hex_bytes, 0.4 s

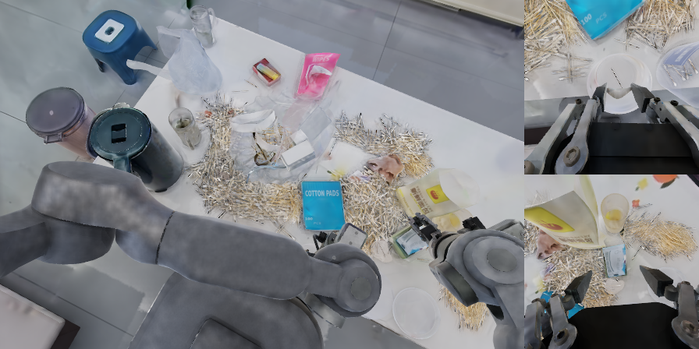R 392 640 34, 30 94 16, 49 0 -87, 88. L 124 683 -22, 3 100 4, 84 -1 -54, 43. Camera 753, 0 95 30, 100 0 0

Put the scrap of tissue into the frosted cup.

8008008008008008000007F17F28F280C801800631
